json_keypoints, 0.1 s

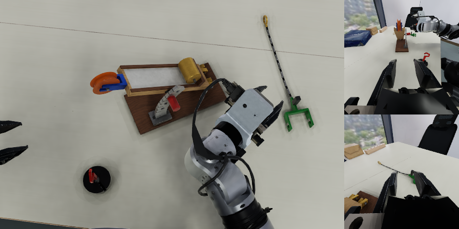R 331 -159 88, 75 -62 -24, -64 -77 -3, 33. L 203 241 117, 47 -85 -23, -87 -49 1, 36. Camera 59 -22 681, 35 4 -94, 12 -99 0
{"right": {"points": [240.6, -85.4, 116.9, 347.8, -138.8, 89.2, 313.8, -179.7, 87.5]}, "left": {"points": [145.7, 342.6, 144.7, 178.3, 227.1, 117.0, 227.0, 254.4, 116.6]}}

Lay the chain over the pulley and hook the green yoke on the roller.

{"right": {"points": [271.6, -98.8, 117.3, 357.7, -170.6, 68.3, 319.9, -199.5, 67.5]}, "left": {"points": [145.7, 342.6, 144.6, 178.1, 226.9, 116.9, 227.2, 254.4, 116.6]}}
